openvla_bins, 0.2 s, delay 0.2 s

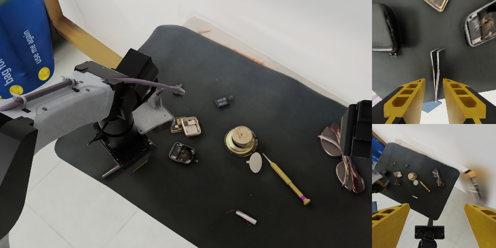R 263 16 573, 8 2 100, 99 11 -8, 94. L -111 55 879, 3 45 89, 64 68 -36, 30. Camera 819, 0 -48 -88

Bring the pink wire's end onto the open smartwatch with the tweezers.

128 128 128 128 128 128 255 128 129 129 127 128 128 81
